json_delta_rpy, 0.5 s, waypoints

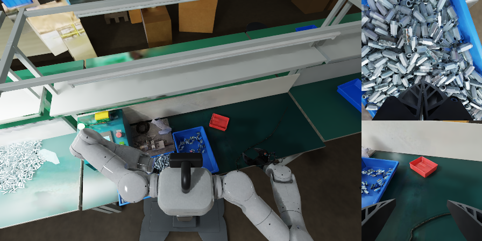R 262 -407 221, 76 33 -56, 39 -92 -1, 80. L 152 219 88, 1 0 -100, -98 18 -1, 0. Camera -166 8 1314, 52 2 -85, 1 -100 -1

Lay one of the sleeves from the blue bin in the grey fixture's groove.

{"left": {"position": {"x": -4.6, "y": -1.3, "z": -6.1}, "rotation": {"roll": 0.2, "pitch": 3.3, "yaw": 0.8}, "grip": 0.44}}
